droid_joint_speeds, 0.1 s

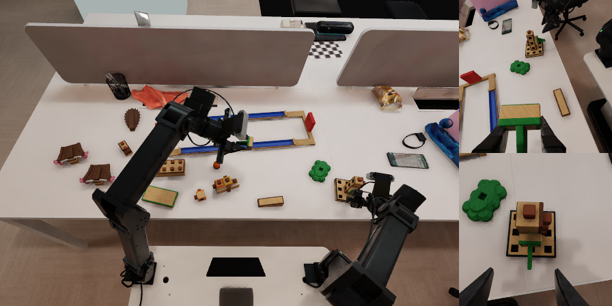R joints -46 56 42 -40 -24 -29, 230 -442 130, 64 -10 -76, -17 -99 -1, 53. L joints -28 104 117 -64 48 58, 313 -20 320, -3 -85 -52, -97 14 -18, 31. Camera -93 41 915, 53 -2 -85, 0 -100 2

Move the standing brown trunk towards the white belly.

[0.02, 0.05, -0.08, 0.15, 0.01, 0.02, 0.39, 0.00, 0.00, 0.00, 0.00, 0.00, 0.00, 1.00]
